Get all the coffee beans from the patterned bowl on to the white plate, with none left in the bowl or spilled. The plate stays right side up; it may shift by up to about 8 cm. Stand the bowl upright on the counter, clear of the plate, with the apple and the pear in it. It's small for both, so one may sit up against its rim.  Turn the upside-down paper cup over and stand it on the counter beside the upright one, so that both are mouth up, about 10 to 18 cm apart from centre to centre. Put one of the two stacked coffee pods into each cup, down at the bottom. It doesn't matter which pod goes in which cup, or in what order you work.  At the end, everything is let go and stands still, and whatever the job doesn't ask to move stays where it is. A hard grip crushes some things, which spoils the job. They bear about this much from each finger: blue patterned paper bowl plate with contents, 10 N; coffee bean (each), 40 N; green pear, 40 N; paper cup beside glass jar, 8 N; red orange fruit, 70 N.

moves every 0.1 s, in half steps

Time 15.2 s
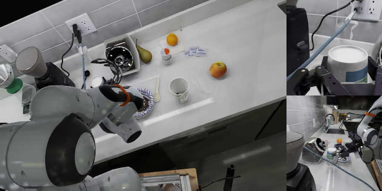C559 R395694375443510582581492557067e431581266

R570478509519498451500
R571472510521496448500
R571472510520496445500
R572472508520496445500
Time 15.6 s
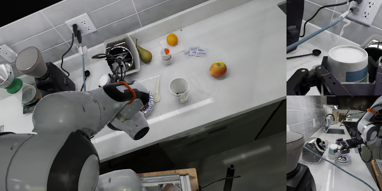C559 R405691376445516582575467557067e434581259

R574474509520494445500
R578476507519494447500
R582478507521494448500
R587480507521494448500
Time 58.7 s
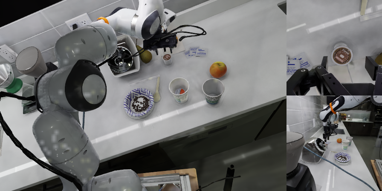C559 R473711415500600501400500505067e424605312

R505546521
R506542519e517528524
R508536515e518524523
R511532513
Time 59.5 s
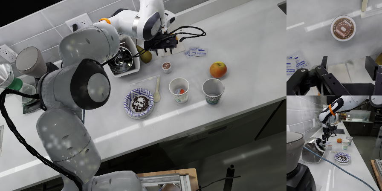C559 R472715417499600501400499504067e426607314

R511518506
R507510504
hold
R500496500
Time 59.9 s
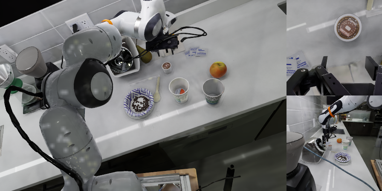C559 R474717418501600500400501503067e426609316

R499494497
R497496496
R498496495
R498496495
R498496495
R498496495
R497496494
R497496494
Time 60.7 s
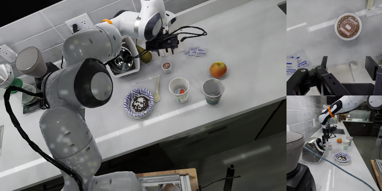C559 R474717418501600500400501503067e426609316

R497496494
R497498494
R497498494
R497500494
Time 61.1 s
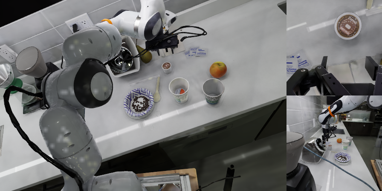C559 R474717419501600500400501503067e426609316

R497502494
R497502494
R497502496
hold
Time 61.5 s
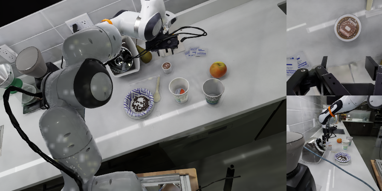C559 R474717418501600500400501504067e426609315

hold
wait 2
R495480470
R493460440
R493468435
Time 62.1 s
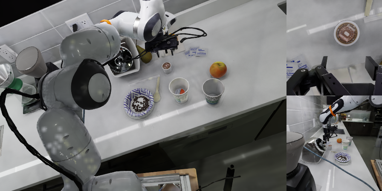C559 R473715414501600499400501503067e426606313

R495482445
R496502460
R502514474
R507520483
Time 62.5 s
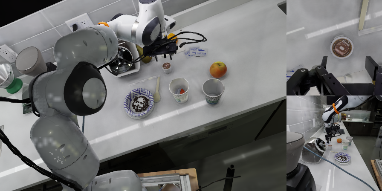C559 R471714407499600498400499504067e426601308

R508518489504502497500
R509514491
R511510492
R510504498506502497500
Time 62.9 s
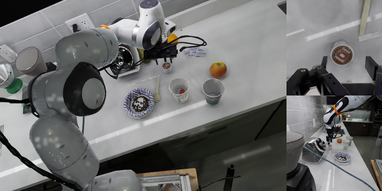C559 R471717404499600497400499504067e425601308

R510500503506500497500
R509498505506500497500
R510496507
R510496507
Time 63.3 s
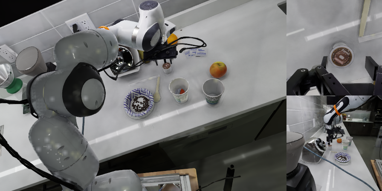C559 R471717404499600498400499504067e425600307

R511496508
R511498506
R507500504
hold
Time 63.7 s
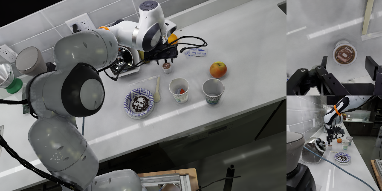C559 R473717405501600500400501505067e425600307

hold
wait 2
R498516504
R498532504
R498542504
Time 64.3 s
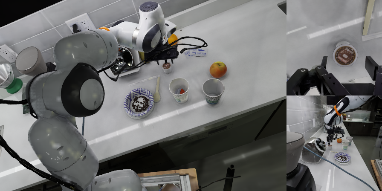C559 R473718404501600500400501504067e425600307

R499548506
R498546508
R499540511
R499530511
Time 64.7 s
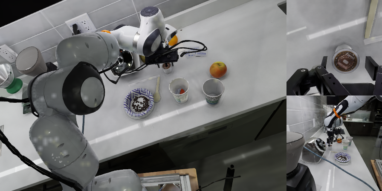C559 R472722404501600500400501504067e424602309

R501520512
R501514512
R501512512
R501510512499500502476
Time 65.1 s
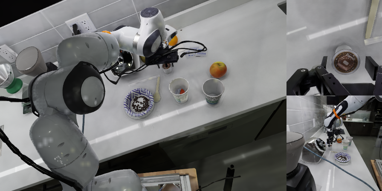C559 R472723404501600500400501504065e424602309

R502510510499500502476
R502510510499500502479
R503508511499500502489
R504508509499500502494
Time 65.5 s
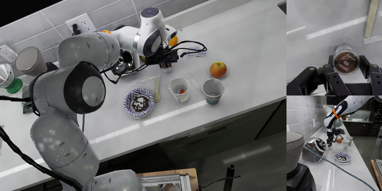C559 R472724404501600500400501504048e424602309

R503508506499500502495
R502508501497500501494
R499508497
R498508495
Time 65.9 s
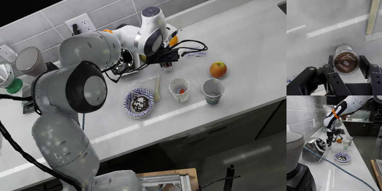C559 R473724406500600501400500504048e425603310

R497508494
R497508492
R497478492
R498450490
R505416469497506501490
R515386449498512499490
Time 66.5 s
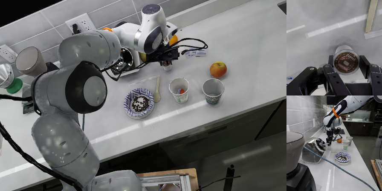C559 R474720406500600501400500505048e425602309

R521364421496520498490
R519358399497524501490
R519366381497528501490
R517376371496530503490
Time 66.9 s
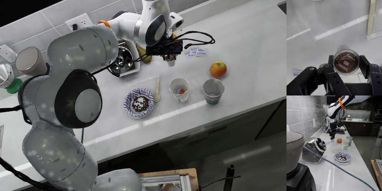C559 R481701398502600501401502515048e428593298

R519404372498532504490
R520426380498532504490
R520446389498530504490
R526464394498532504490
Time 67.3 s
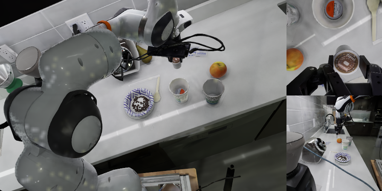C559 R487690386501600501404501528048e432587285

R531476397498532504490
R536484401498532504490
R541494404496534503490
R548498408496536503490
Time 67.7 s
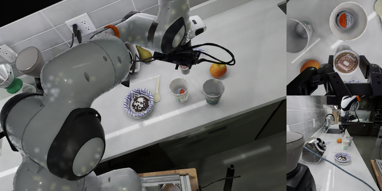C559 R497687374501600501410501544048e436584276

R551502411499536502490
R556508419499536502490
R559512427499534502490
R557516437499532502490
